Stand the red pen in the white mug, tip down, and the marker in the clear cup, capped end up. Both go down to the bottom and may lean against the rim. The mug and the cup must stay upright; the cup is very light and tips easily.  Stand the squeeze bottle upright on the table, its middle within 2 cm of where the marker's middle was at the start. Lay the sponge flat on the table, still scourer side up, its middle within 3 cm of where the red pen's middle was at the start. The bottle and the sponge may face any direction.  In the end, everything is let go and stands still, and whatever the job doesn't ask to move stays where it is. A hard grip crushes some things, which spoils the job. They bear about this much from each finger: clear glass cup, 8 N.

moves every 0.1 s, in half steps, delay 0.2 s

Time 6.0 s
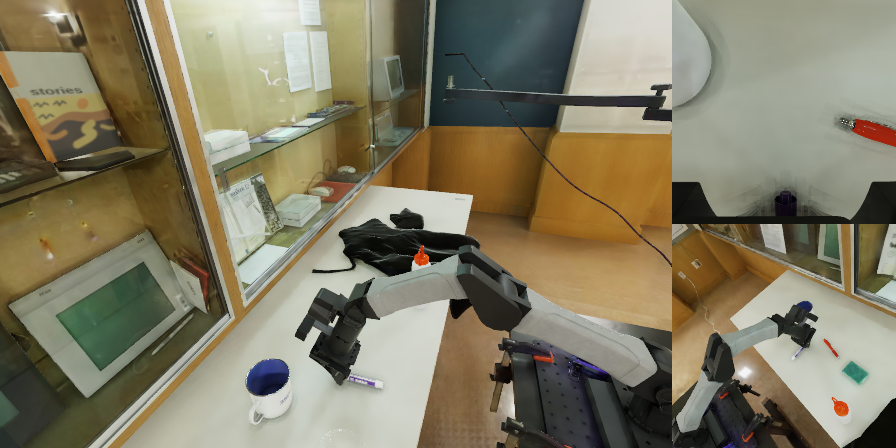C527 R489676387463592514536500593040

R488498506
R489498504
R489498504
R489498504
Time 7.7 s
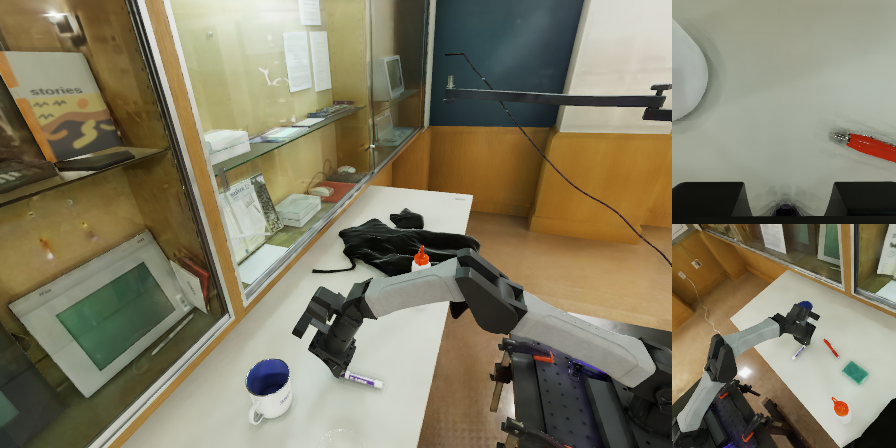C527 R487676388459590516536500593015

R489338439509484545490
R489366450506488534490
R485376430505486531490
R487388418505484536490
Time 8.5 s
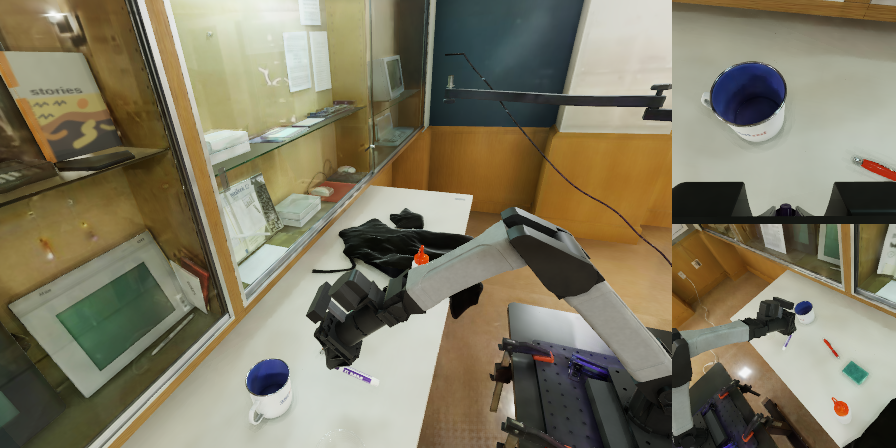C527 R483648371426565515522502598015

R493396399503488539490
R498420408503490535490
R503440426502494528490
R503454430503496526490
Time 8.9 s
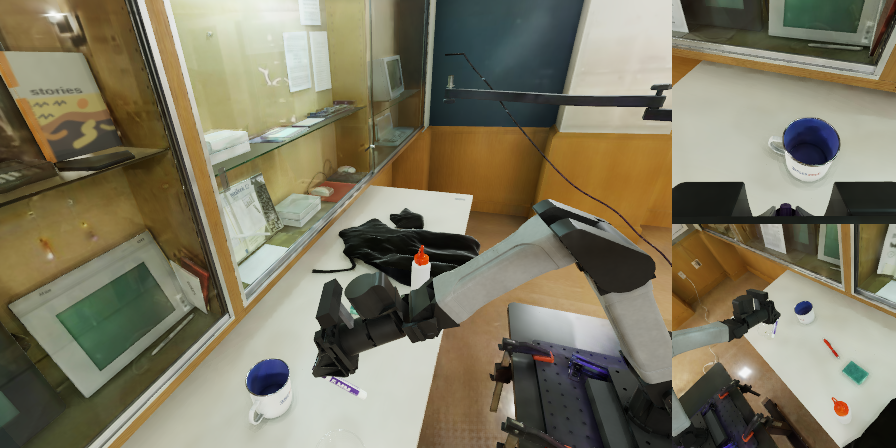C527 R478633354410544508510502599015

R501454438503498526490
R503456444502498523490
R504460451501498521490
R507466472500502513490
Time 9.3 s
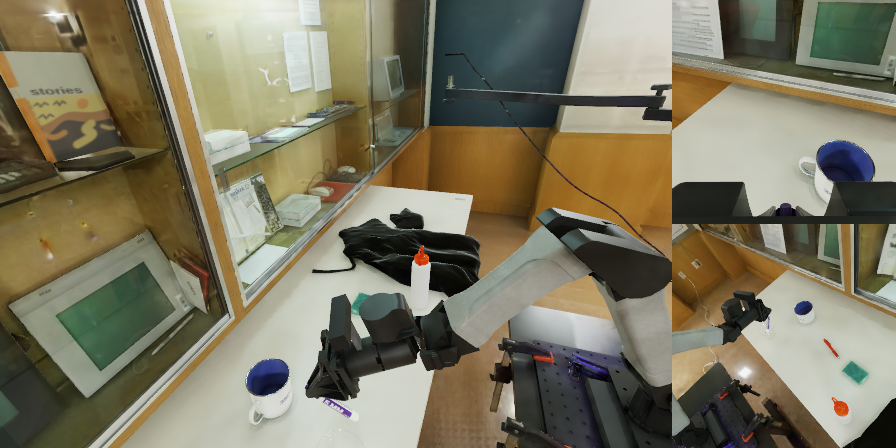C527 R476630343405531504504501600015

R508476479500504509490
R508482479500504509490
R509484478500502509490
R510492476499500506490
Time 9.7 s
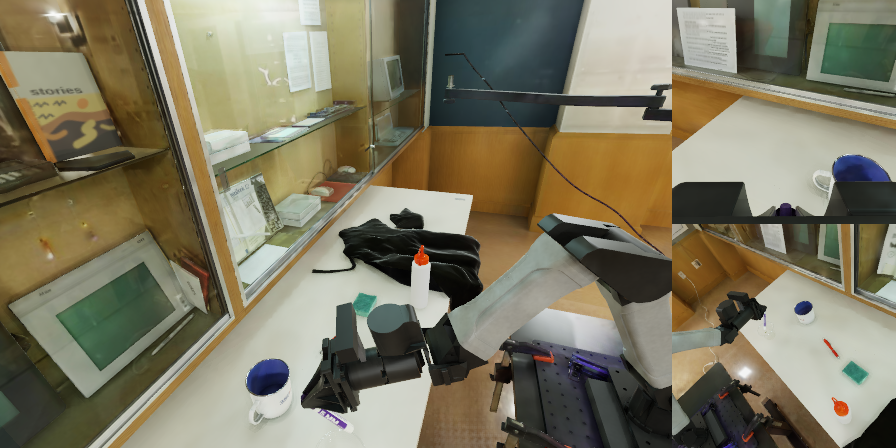C527 R475628338403524503503500600015

R510500480500502504490
R507502481500502504490
R508508479501502503490
R511516483
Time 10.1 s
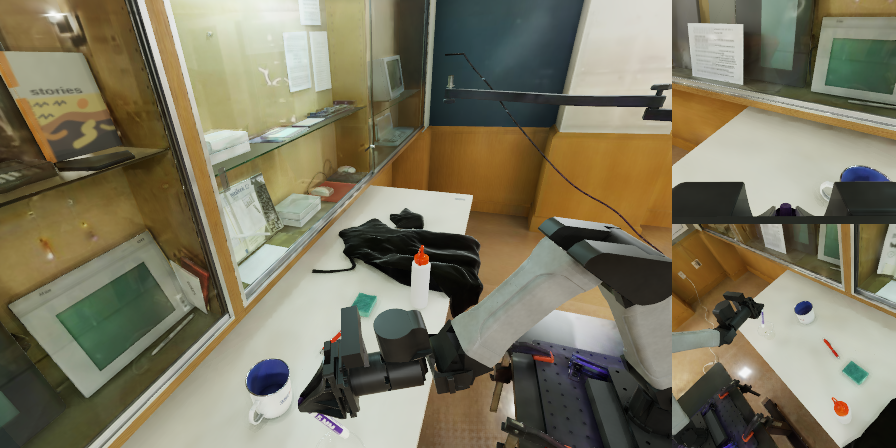C527 R474625335402518502502500600015

R512520488
R511518496
R510512498
R510510498
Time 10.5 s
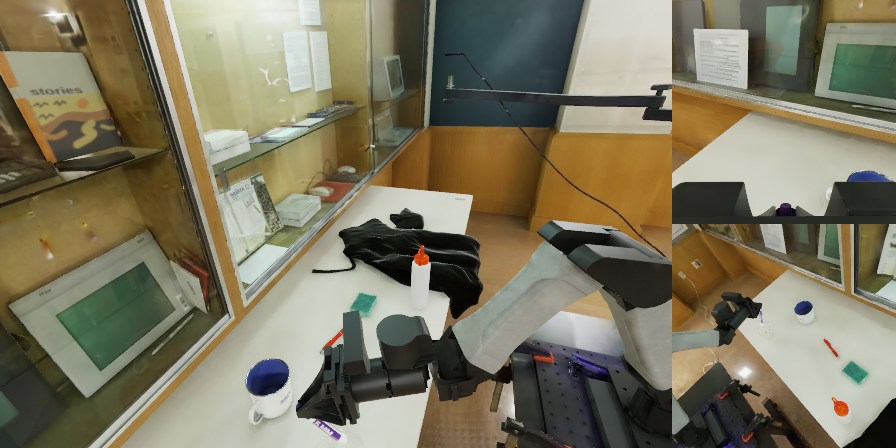C527 R474626333401517501501500600015

R510510498
R510508498
R505502498
R503496499
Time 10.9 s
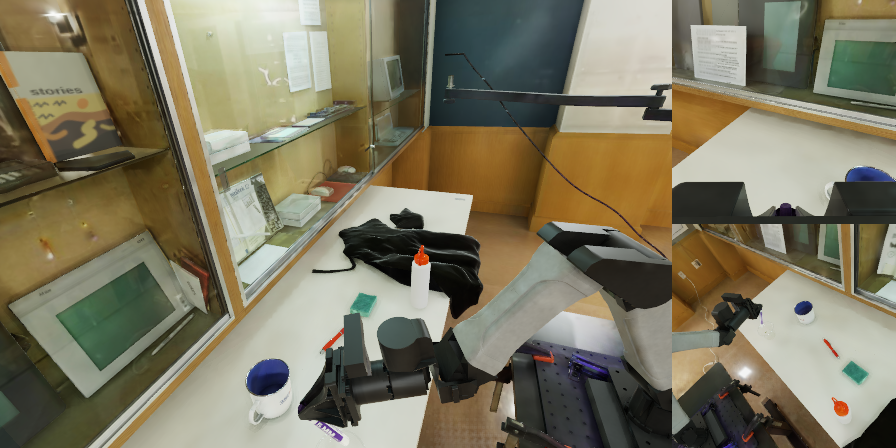C527 R475628333402519502502500600015

R500494500
R500494500
R501494498
R501494498
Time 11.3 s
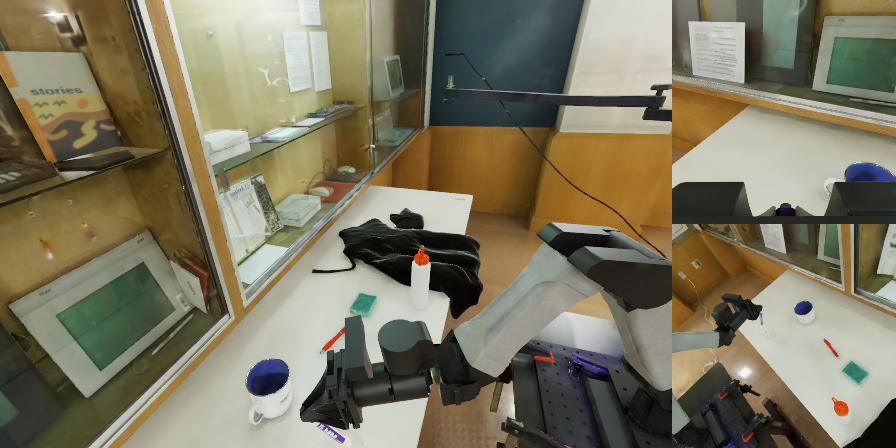C527 R476628333402519503503499600015

R501494498
R500492500
R500492500
R500492500
R500516500
R500540500498500504490
R503574499
R507614499499498493490
R510610498500498487490
R510598498500498487490
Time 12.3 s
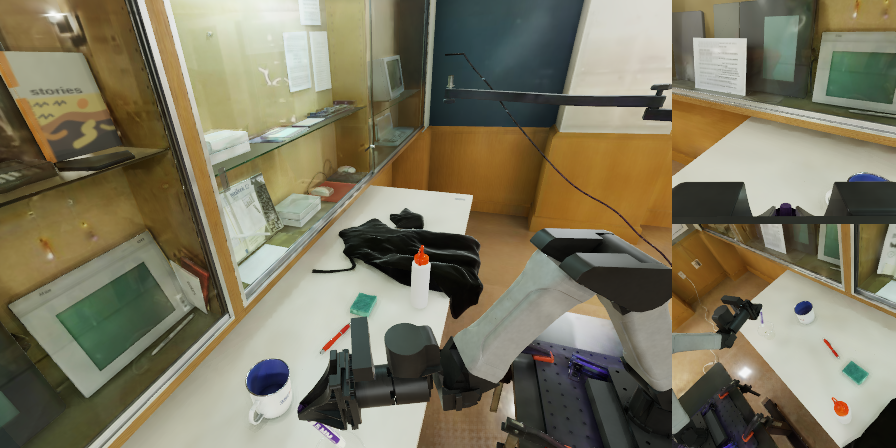C527 R475631333401512503503500600015

R503578499499500493490
R501572498
R501578498499498493490
R500566500499498493490
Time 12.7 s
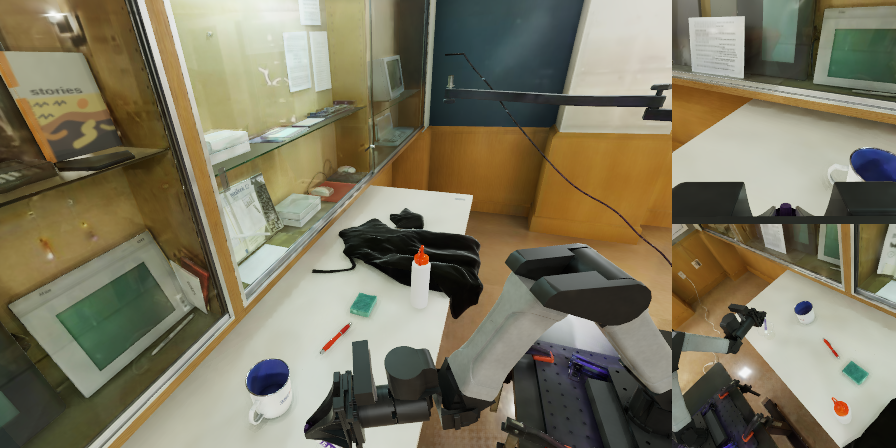C527 R476642333401515503503500600015

R496550498
R494532499
R494522499
R492516498
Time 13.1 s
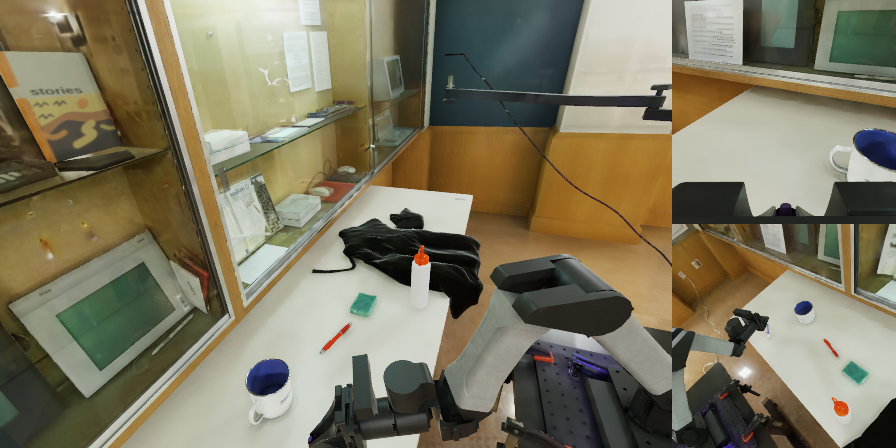C527 R477649333402518503503499600015

R492514498
R492516498
R492514498
R492510498500500500522
R491500500499500502522
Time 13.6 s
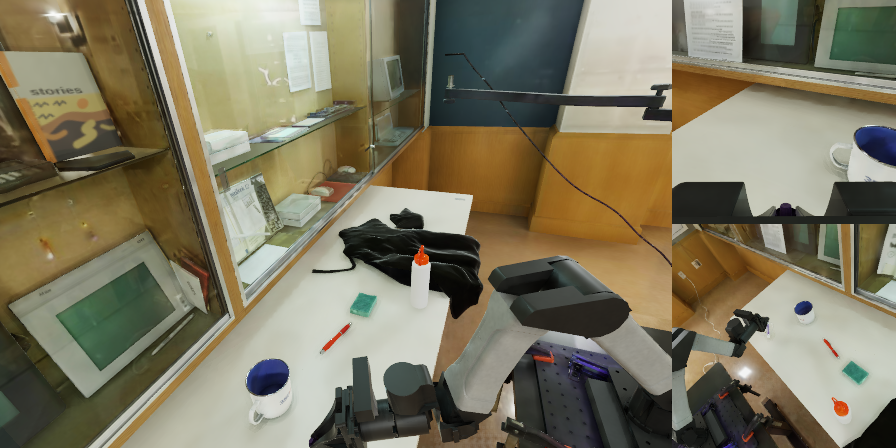C527 R477651333402519503503499600015

R491494500498500504518
R496494500
hold
R502506501
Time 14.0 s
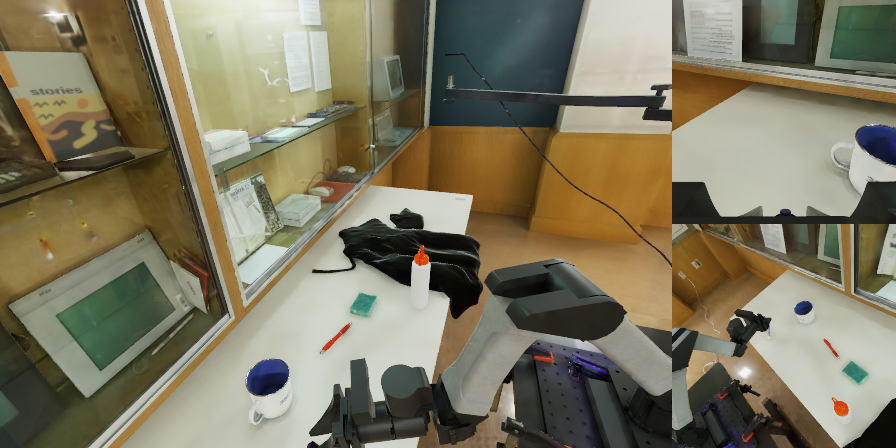C527 R476650333402517503503500600036

R502504501
R503504499
R498480499500500504500
R494458499501500507500
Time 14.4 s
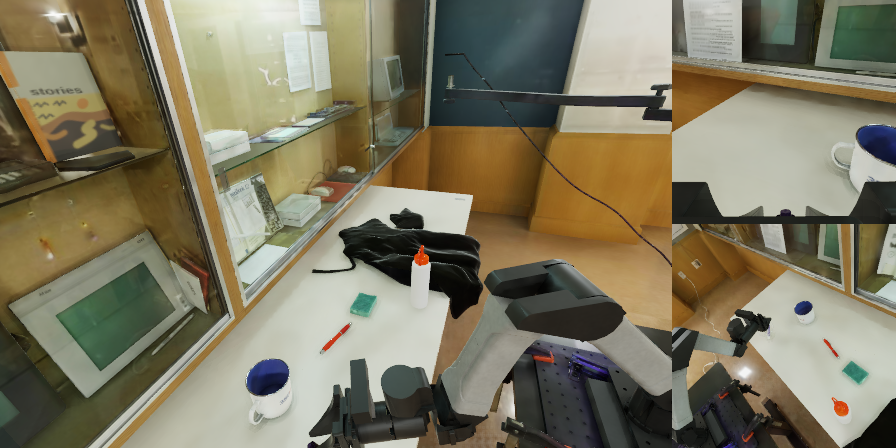C527 R476651333402517503503500600036

R506436505507496503500
R519412511513492502500
R533406532521484494500
R542414556529478490500
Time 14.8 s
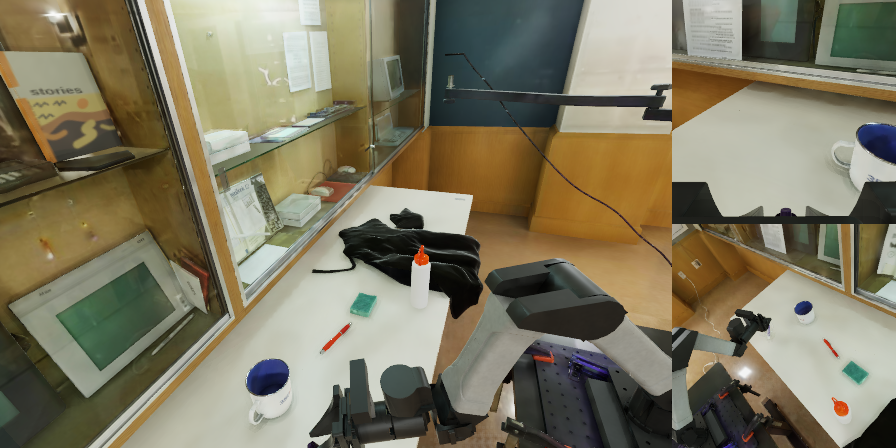C527 R477649332402520501501499600036

R540448582532478484500
R538480587534476481500
R531492564529478485500
R520486559528476489500
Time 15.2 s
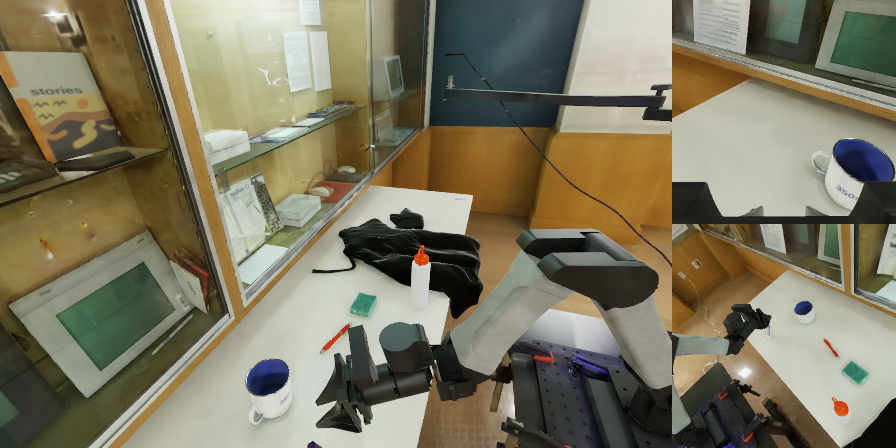C527 R482642345405531497493488599036

R511478563529474492500
R504470573528476493500
R497464583529476496500
R498472581529476494500
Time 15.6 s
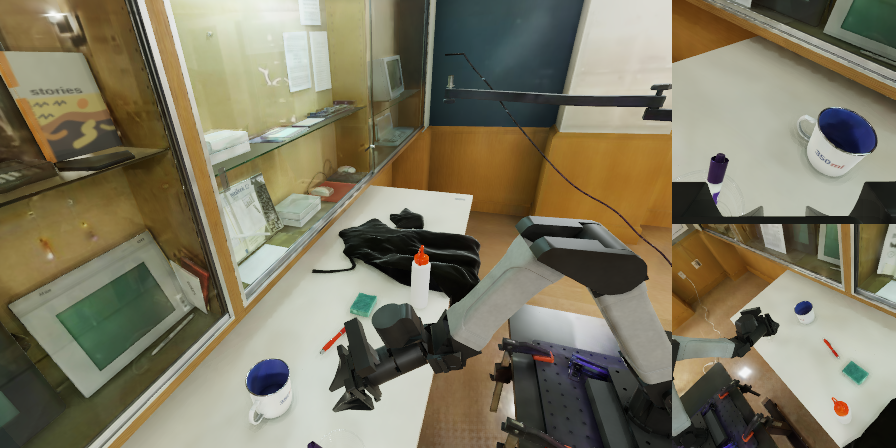C527 R486648356411544492481480596036

R499484580529474494500
R501496580529476492500
R505512582528476487500
R509522582529476485500
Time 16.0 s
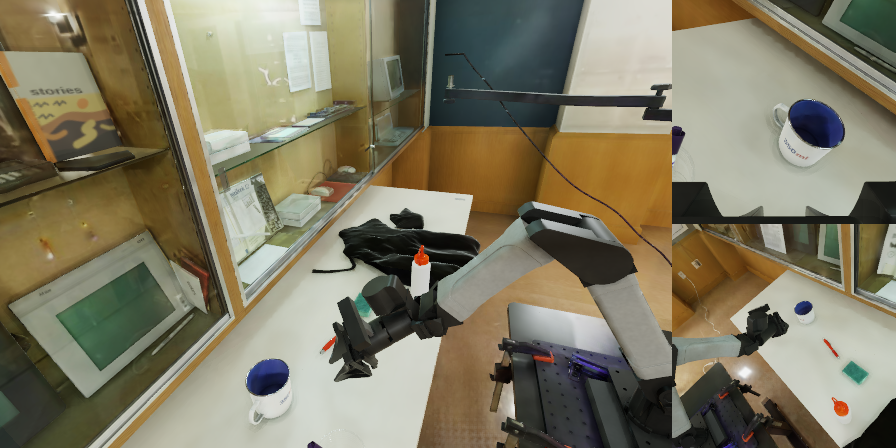C527 R487646370414551489471471591036

R508520584529476485500
R506516588529476485500
R504512589530476488500
R503514590530476488500
